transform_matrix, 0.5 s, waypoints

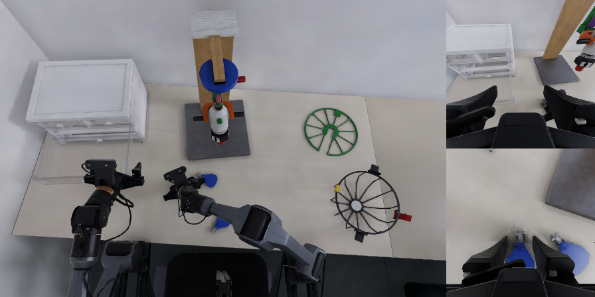R 262 152 18, 45 24 -86, 49 -87 1, 47. L 242 301 281, 78 1 -62, 1 -100 1, 90. Camera -6 -3 1088, 37 0 -93, 6 -100 2
right matrix: 0.751 0.486 0.447 0.262 0.423 -0.874 0.239 0.152 0.507 0.010 -0.862 0.018; gripper: 0.047
left matrix: 0.625 0.015 0.781 0.242 0.015 -1.000 0.007 0.301 0.781 0.007 -0.625 0.281; gripper: 0.090

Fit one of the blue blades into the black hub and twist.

right matrix: 0.752 0.484 0.448 0.265 0.417 -0.875 0.246 0.153 0.511 0.001 -0.860 0.019; gripper: 0.042
